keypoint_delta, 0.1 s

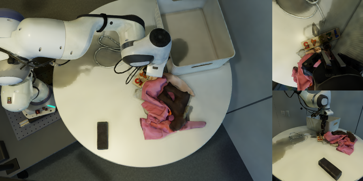R 97 980 365, 5 100 5, 82 -7 56, 25. Camera 1056, 0 97 26, 100 0 0

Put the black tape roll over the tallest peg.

R511509494488498527487500512
